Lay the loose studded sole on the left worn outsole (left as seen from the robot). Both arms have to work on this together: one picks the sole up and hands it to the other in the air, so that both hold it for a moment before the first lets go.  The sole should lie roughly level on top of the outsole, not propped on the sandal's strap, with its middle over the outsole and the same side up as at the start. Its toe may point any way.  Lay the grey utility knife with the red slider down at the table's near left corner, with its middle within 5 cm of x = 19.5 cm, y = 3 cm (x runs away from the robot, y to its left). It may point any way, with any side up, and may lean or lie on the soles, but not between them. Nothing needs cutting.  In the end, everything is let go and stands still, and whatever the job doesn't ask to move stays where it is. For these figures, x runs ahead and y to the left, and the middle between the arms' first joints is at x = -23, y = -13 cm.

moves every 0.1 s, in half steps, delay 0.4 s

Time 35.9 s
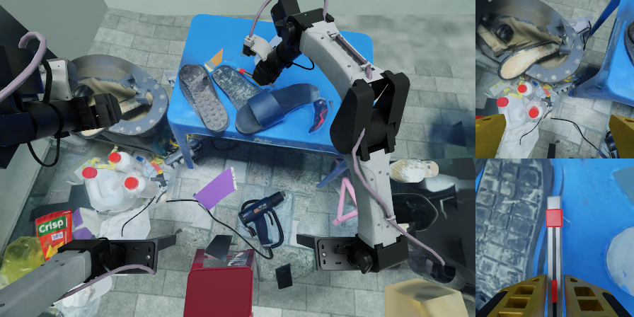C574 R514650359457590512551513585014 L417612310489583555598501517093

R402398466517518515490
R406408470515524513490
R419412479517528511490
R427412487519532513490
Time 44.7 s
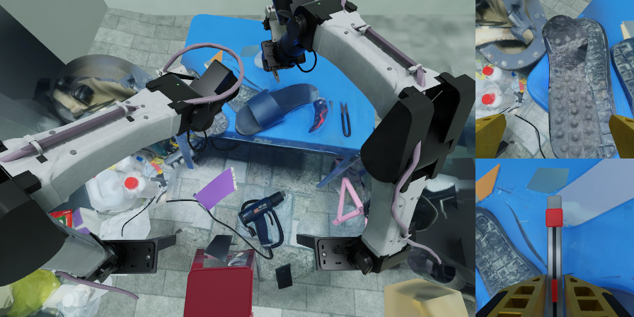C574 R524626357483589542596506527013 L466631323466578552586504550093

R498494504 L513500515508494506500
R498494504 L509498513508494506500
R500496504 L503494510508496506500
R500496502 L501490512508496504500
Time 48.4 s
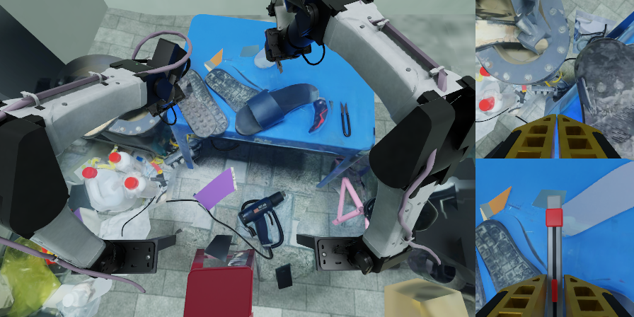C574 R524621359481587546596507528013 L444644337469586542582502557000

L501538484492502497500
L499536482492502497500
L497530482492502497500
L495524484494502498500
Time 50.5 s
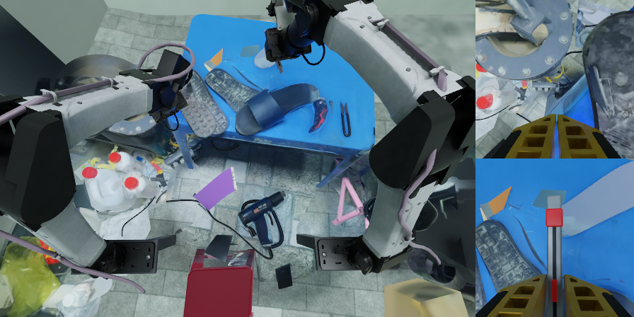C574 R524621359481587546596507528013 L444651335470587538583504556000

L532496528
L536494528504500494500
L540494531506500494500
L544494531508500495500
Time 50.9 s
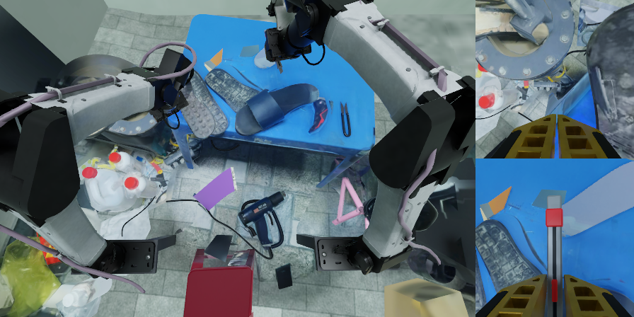C574 R524621359481587546596507528013 L444652336469588536583506556000

L544494531508500493500
L540494527506500492500
L539494522506500492500
L537494522506500492500
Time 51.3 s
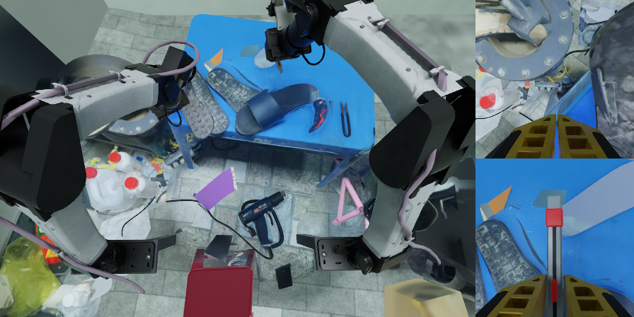C574 R524621359481587546596507528013 L445652337468588536583508556000

L537494522507500490500
L537496522507500490500
L537494520507500490500
L537494520507500490500
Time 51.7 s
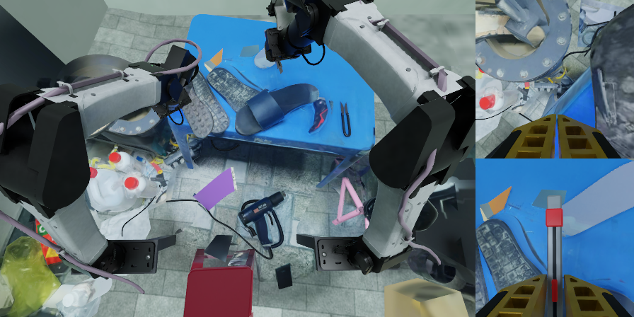C574 R524621359481587546596507528013 L446652338467587536582508556000

L537494522507500490500
L533494520507500490500
L531494518507500490500
L521492511507500490500
L512492507507500490500
L502486500507500490500
L494480496506500492500
L493468492504502492500
L491458489502502494500
L492436494
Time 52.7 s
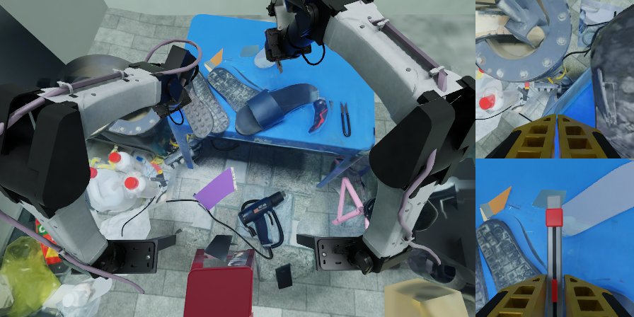C574 R524621359481587546596507528013 L446652338467587536582508556000

L492420497
L500404504508500499500
L511388517514498497500
L533390518522500499540
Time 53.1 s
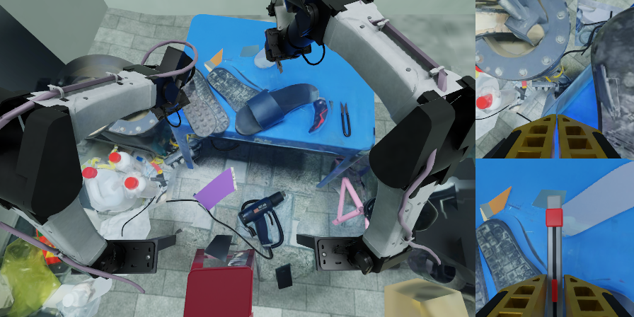C574 R524621359481587546596507528013 L445651336470588536583506555000

L553400511528502502540
L570420496532504506540
L579434489532502508540
L548442495528498506540
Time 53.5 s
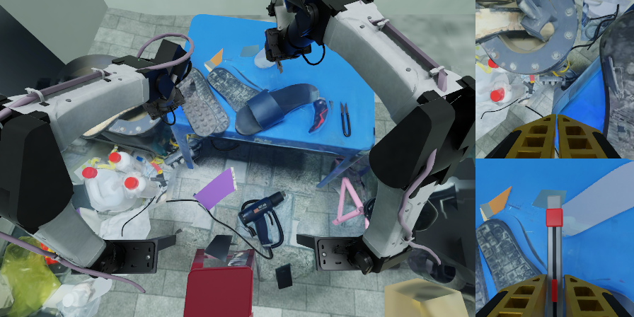C574 R524621359481587546596507528013 L445643333470589533584508554016

L536448496528494506526
L534452494528494508510
L531454492526494508500
L533458490524496506500
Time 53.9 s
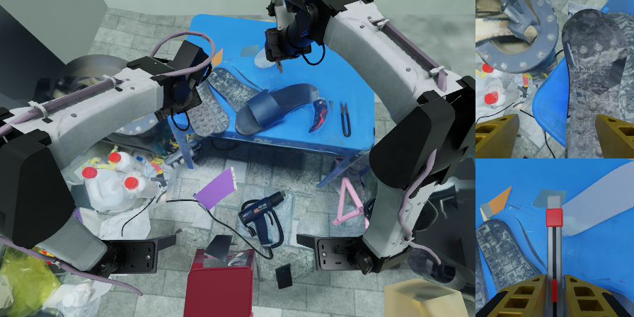C574 R524621359481587546596507528013 L458638330470585543587507548083

L522464495522494503500
L514468499520494503500
L512472499516494503500
L512476497514494503500
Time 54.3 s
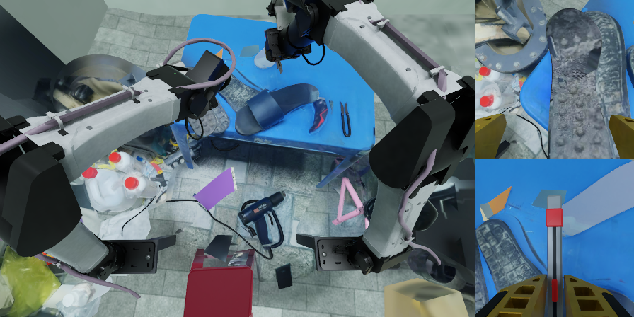C574 R524621359481587546596507528013 L464637329468582548588506548093

L512478499514496503500
L508480501512496505500
L506486500510496505500
L508490501510494503500
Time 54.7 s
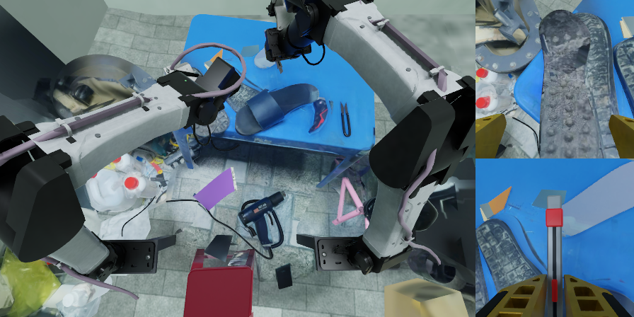C574 R524621359481587546596507528013 L467636328467579552588505548093

L506490502510494503500
L504490504508496503500
L500490504508496504500
L500492506508496504500
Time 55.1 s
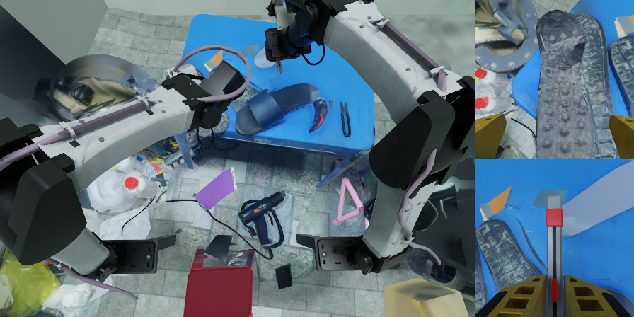C574 R524621359481587546596507528013 L469635327467578553588504548093

L500492506508496504500
L500492504508496504500
L500492504506496502500
L500492504
L500494504
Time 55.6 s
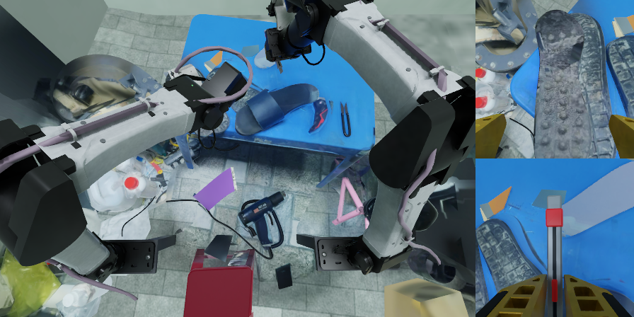C574 R524621359481587546596507528013 L469635327467577554587504548093

L502496504
L502496504
L504496502
L504494502
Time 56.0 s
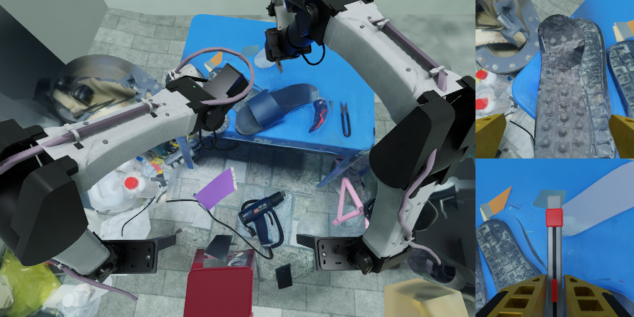C574 R524621359481587546596507528013 L469634327465575555587504550093

L504494502
L504496502
hold
hold
hold
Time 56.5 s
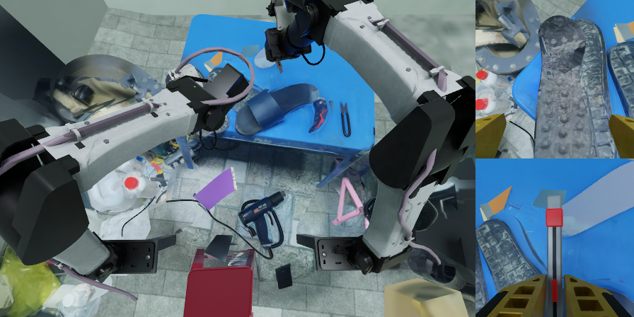C574 R524621359481587546596507528013 L469634327464575556586504550093

hold
L502508498
L502514498
L506532498
L508548499
L504544496
L497550490
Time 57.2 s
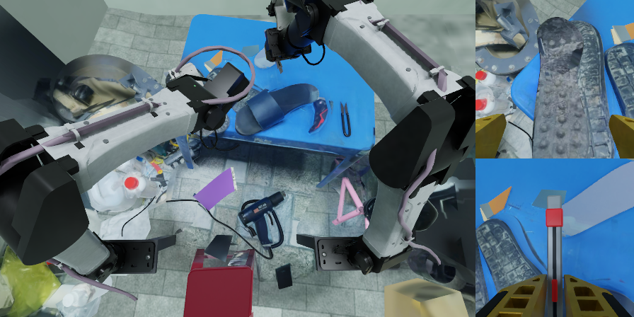C574 R524621359481587546596507528013 L470634327465575556586503550093

L493550490
L491554487496500504500
L487552485494500506500
L487544485494500506500
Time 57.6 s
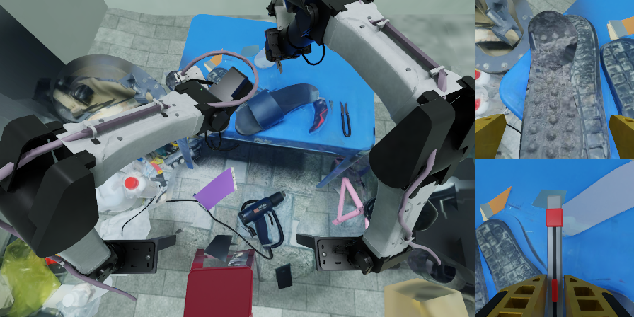C574 R524621359481587546596507528013 L472638329466575557587501550093

L487540487496500504500
L487538487
L483540485494500506500
L483538485494500506500
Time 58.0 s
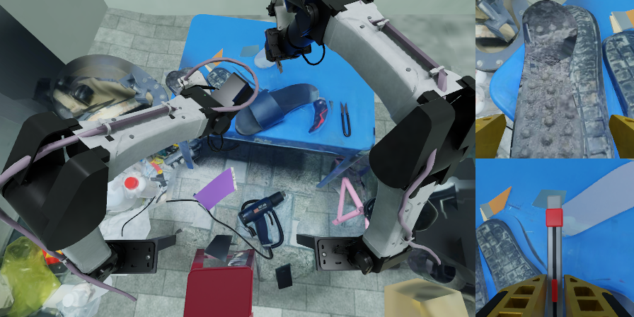C574 R524621359481587546596507528013 L473643329466575557587501550093

L485538485496500506500
L485532485496500504500
L483528485494500506500
L485522487496500506500
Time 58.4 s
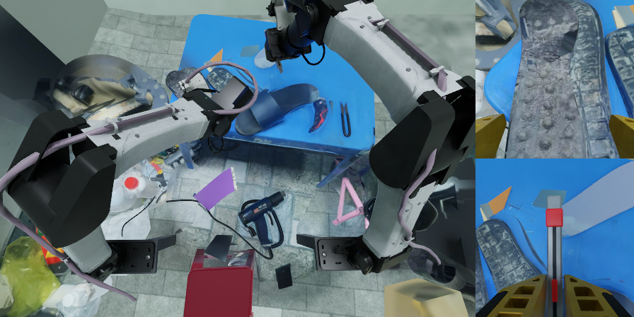C574 R524621359481587546596507528013 L473645329466575557587501550093

L485522487496500504500
L485522487496500504500
L485522487496500504500
L487516489496500504500
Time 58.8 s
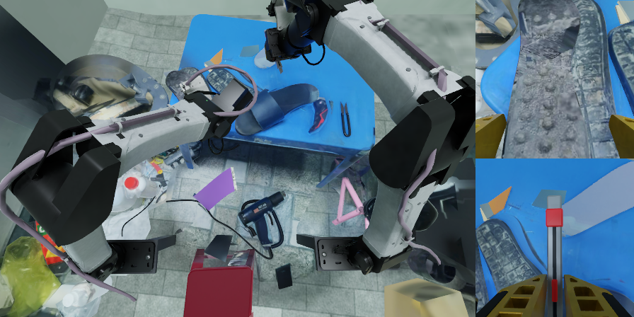C574 R524621359481587546596507528013 L473647329466575557587501550093

L492508496
L496504498
hold
hold
hold
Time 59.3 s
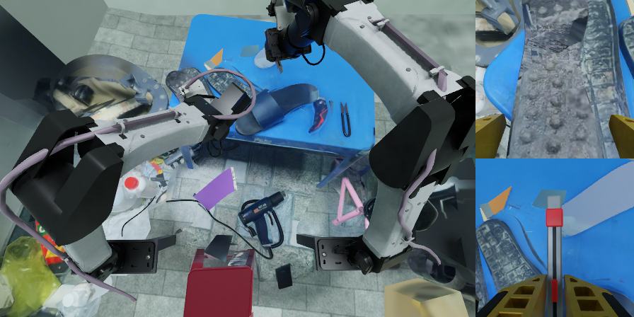C574 R524621359481587546596507528013 L471649327465575556587503550093

hold
L500502500
L500504500
L500504500500500500460
L500502500500500500460
L500502500500500500460
L500502500498500500460
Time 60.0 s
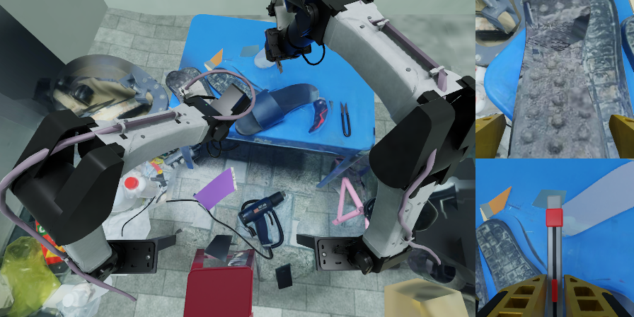C574 R524621359481587546596507528013 L471649327465575556587503550093

L500502500498500500460
L502494500
L502488502
L504468504
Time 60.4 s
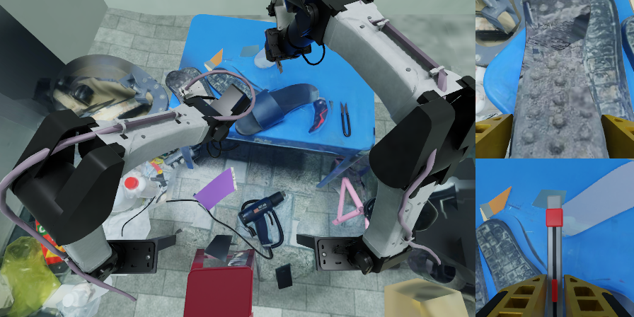C574 R524621359481587546596507528013 L471650327465575556587503550077

L505448508
L517436513
L529430520506498492490
L542436529511496491490
L550446533513494491490
L550470529512494493490
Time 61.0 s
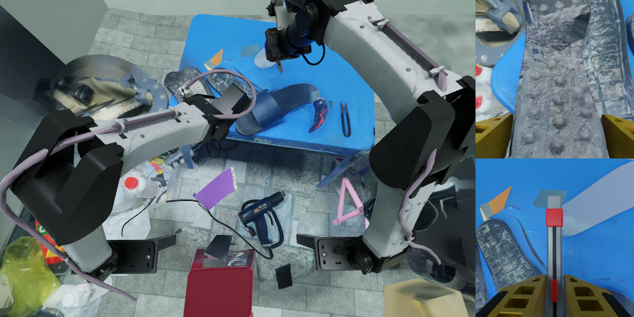C574 R524621359481587546596507528013 L470649326463576553587508549077

L547488523510494495490
L531498518508494497490
L521498517510494495490
L513492517510496495490
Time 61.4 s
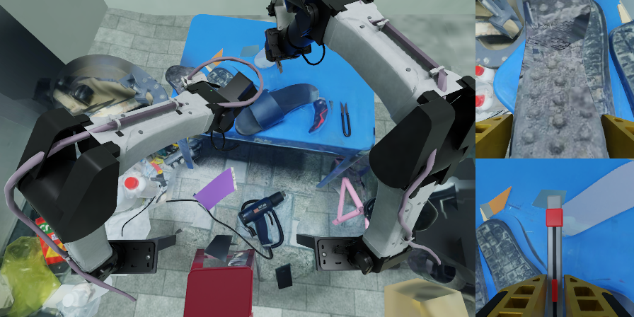C574 R524621359481587546596507528013 L474644328463577552586507550077

L513488517512496495490
L509492513510498497490
L505498508508498499490
L502502506506498500490
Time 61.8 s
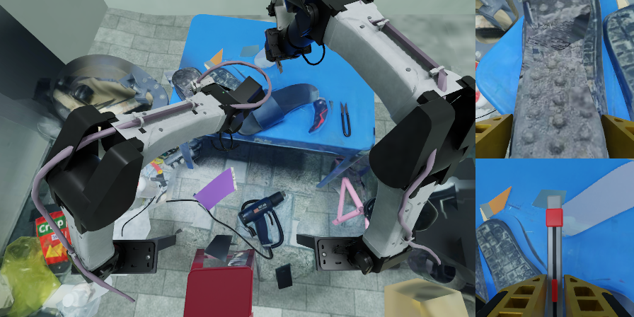C574 R524621359481587546596507528013 L477648329462577551585508552077

L498504502
L496506502
L496504500
L496502500
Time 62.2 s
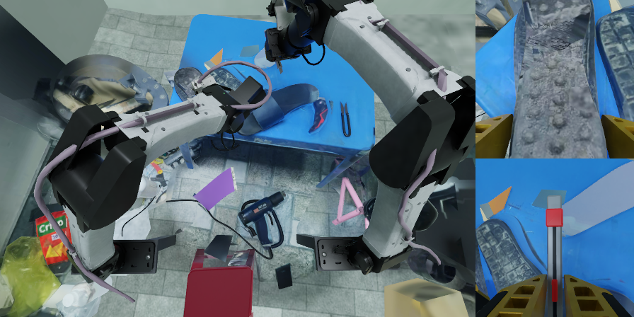C574 R524621359481587546596507528013 L478649330464577553585504552077

hold
hold
hold
hold
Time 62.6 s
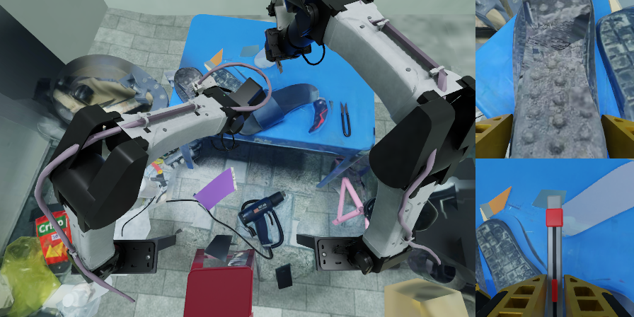C574 R524621359481587546596507528013 L478649330463576554585504552077

L498502500502498500517
L498502500502498500517
L498500500502498500515
hold
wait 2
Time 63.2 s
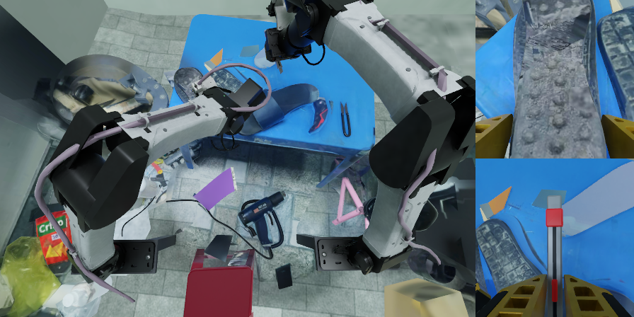C574 R524621359481587546596507528013 L478650330463575554585504553092

L504492504
L506486506
L507460510
L511434515
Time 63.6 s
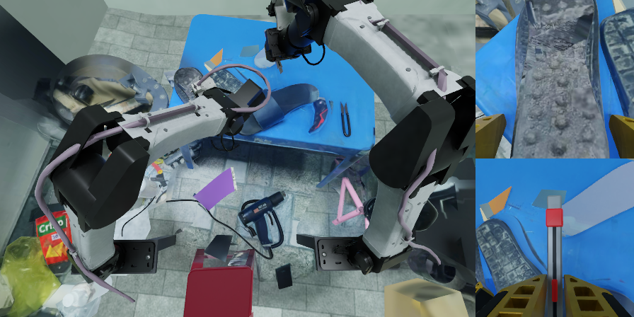C574 R524621359481587546596507528013 L478650330462575554584504553093

L515406519
L517388521506502492500
L515402517506502492500
L501394512509504491500
L486382505509506489500
L484386503509508489500
